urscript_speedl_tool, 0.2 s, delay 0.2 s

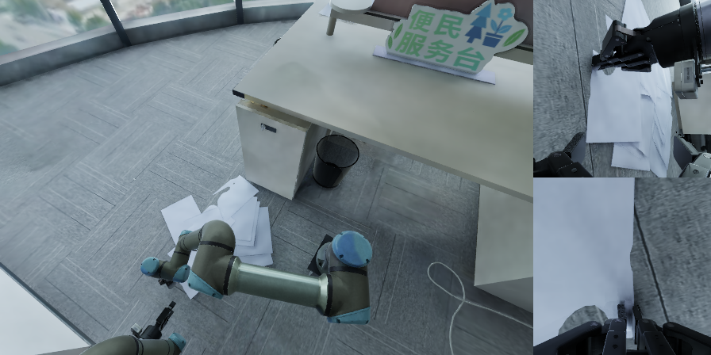R -504 1350 194, 0 100 0, -74 1 -68, 9. L -450 1252 47, 34 47 81, 36 -86 36, 88. Camera 1365, 0 85 52, 100 0 0

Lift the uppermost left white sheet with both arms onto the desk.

speedl(in_tool([-0.001, 0.003, 0.000, 0.00, 0.04, 0.00]), a=5) # right
rq_move(253) # right
speedl(in_tool([0.000, 0.000, 0.000, 0.00, 0.00, 0.00]), a=5) # left
rq_move(0) # left
